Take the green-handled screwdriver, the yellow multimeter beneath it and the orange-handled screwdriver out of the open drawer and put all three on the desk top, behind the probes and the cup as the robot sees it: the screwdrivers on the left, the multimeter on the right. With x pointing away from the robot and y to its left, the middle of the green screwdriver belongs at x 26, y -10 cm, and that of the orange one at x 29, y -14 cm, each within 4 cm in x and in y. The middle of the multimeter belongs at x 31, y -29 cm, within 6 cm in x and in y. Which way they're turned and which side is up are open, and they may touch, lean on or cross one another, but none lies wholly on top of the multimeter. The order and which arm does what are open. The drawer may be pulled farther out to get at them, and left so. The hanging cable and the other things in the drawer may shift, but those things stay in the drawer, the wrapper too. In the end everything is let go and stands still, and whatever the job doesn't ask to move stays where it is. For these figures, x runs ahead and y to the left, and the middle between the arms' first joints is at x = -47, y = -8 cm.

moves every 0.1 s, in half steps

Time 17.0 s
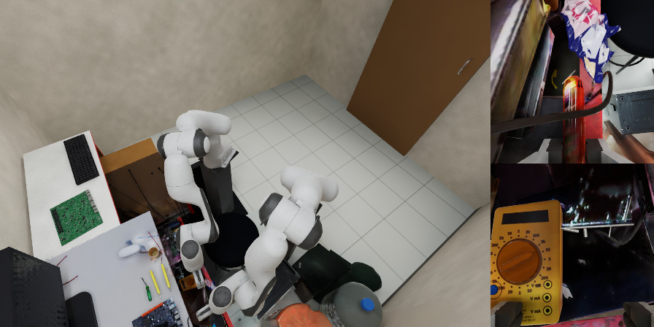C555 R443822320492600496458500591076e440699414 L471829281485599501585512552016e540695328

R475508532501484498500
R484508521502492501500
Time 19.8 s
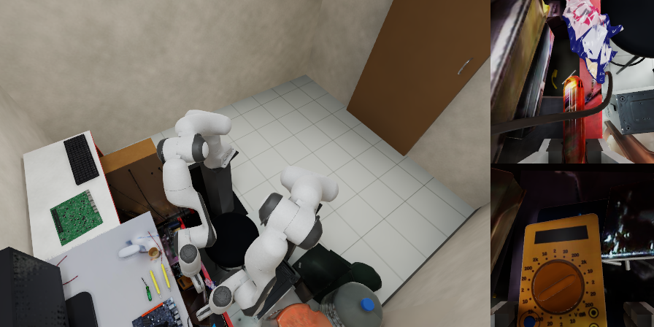C555 R440825314489599493446500584070e439705412 L472829282485599501585513552016e540695328

R499504497499500502460
R499498497499500502460
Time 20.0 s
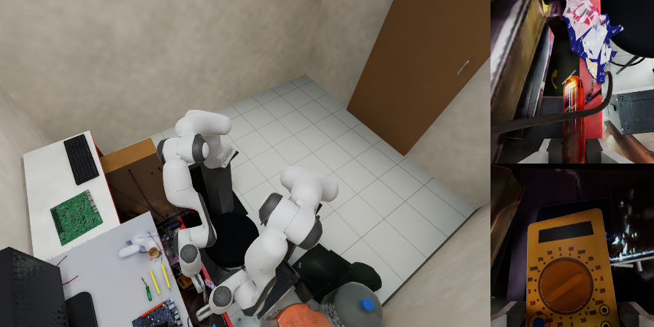C555 R440825314489599493446500584062e439705411 L472829282485599501585513552016e540695328

R498498499499500502460
R498498499499500502460
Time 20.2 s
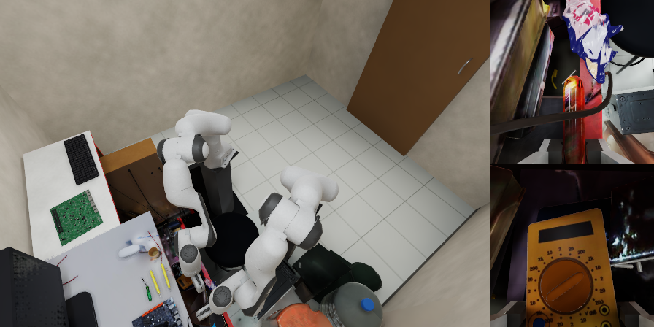C555 R440825313489599493446500584062e439705411 L472829282485599501585513552016e540695328

R498498499500500500460
R500500500 L506496487
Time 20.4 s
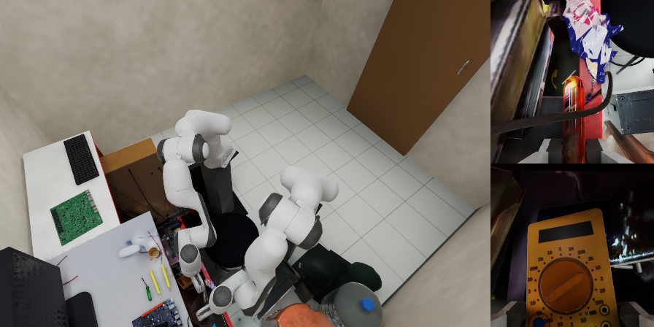C555 R439825313489599492446500584062e439705411 L472829281485599501585512552016e541695328

L513492475
L523492460
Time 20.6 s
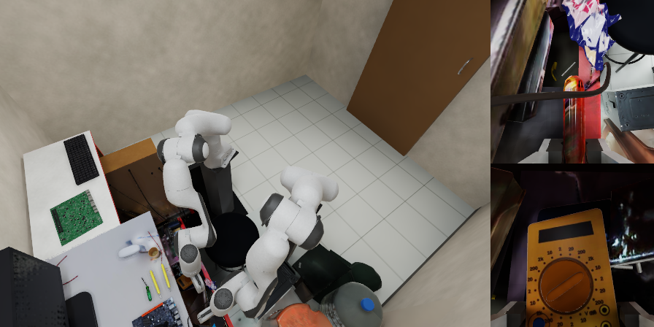C555 R439825313489599492446500584062e439705411 L474828278485599501585512552016e542695327

L523492456
R503478502 L516478470e535496486
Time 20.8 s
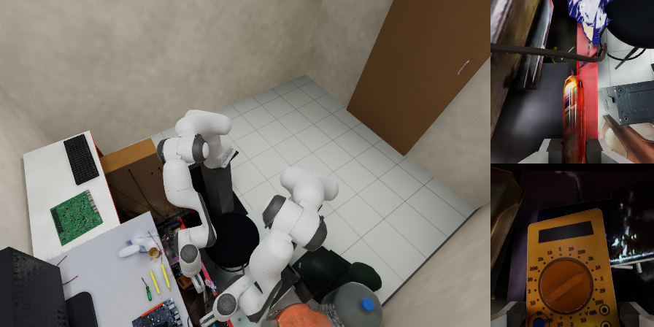C555 R440825313489599492446500584062e439705412 L477827274485599501585512552016e544694326

R507454504 L508466484e535486494
R524426515 L506434499
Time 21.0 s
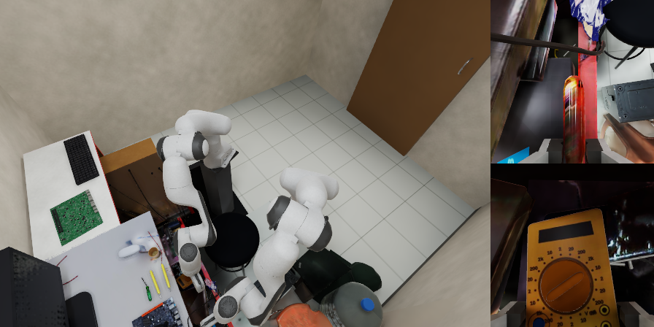C555 R441819314489599492446500584062e440701413 L478823273485599501585512552016e548692326

R538418526 L507414504
R532414527 L508398510
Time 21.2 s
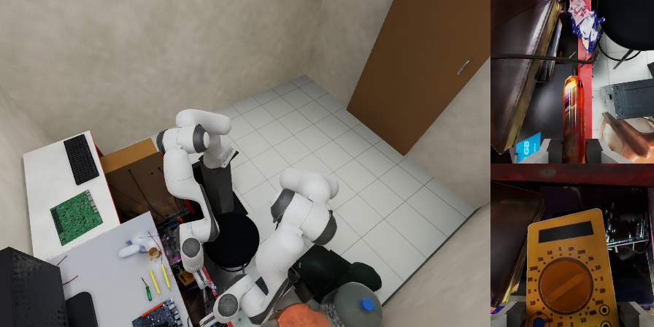C555 R445810316489599492446500584062e441694417 L478813273485599501585512552016e551686330

R513408520 L509400508
R498418511 L508422505
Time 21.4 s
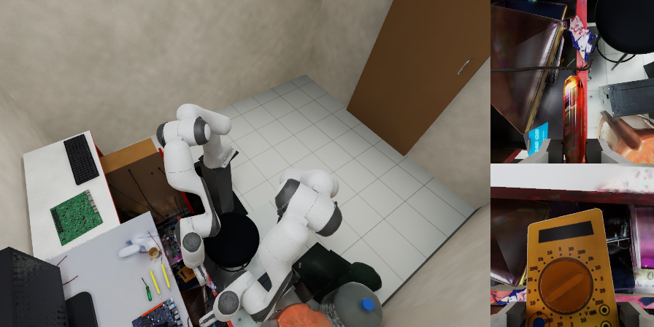C555 R446800317489599492446500584062e442688421 L479803274485599501585512552016e554680334

R497434508 L506438506
R501474506 L502472504e520488506
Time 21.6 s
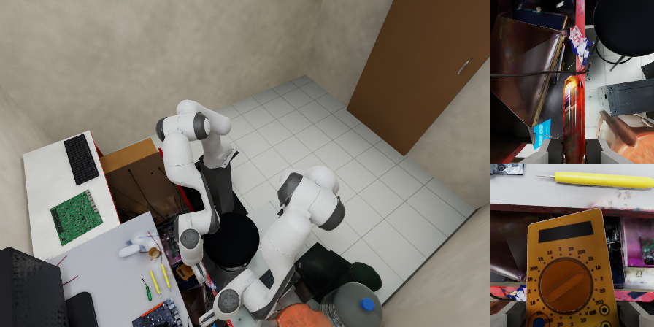C555 R445794318489599493446500584062e442685424 L480798274485599501585512552016e556677337

R501496503 L500492500e515500495
R499506502 L499504497
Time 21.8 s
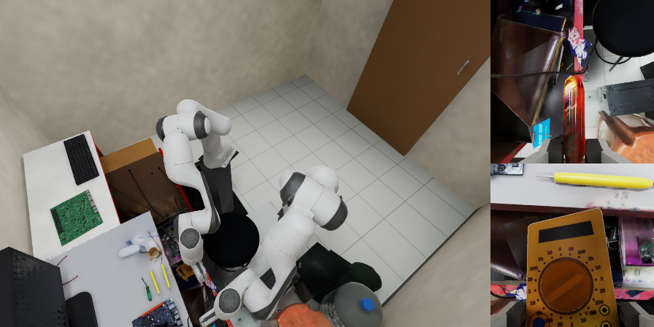C555 R446794318489599493446500584062e442684424 L481798274485599502585512552016e557677337

L494500499
L494496499
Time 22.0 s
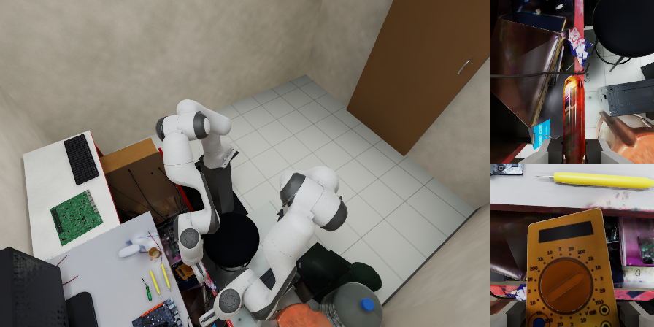C555 R445794318489599493446500584062e442684424 L480798274485599502585512552016e557677336

L497496498
hold
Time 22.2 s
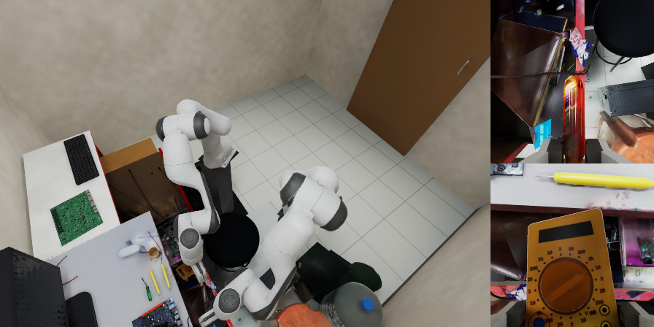C555 R445794318489599493446500584062e442684424 L480797274485599501585513552016e557677336

hold
R486480496500502500490
R471460494
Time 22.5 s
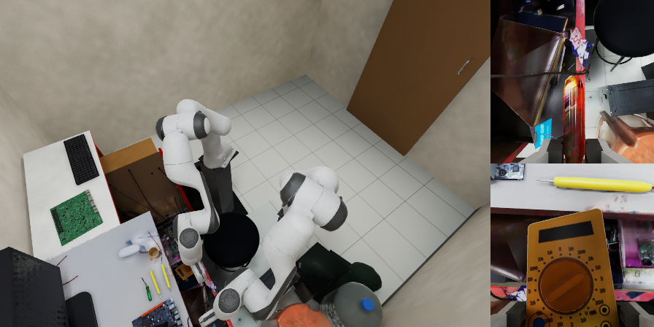C555 R444792318489599492446500584062e441684425 L480797274485599501585513552016e557677336

R437440491502506501490
R418438491502508501490
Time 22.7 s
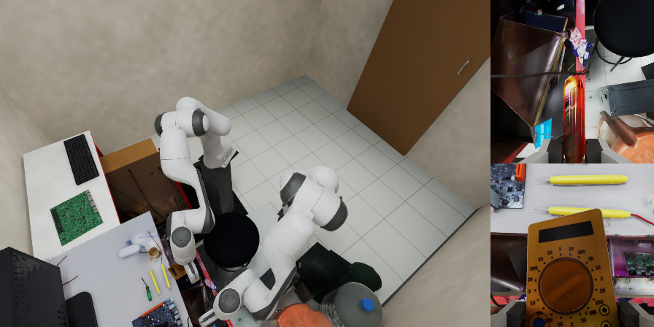C555 R436785317488599493449500586062e440682427 L480797274485599501585513552016e557677336

R398464493501506498490
R393488497501506498490
